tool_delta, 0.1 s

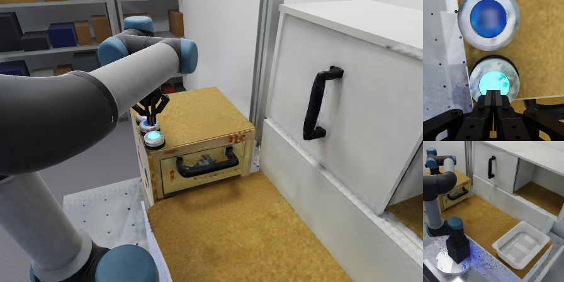R -189 451 774, 0 100 0, 96 0 28, 1. Camera 768, 0 57 82, 100 0 0

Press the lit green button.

R500500505500500500499
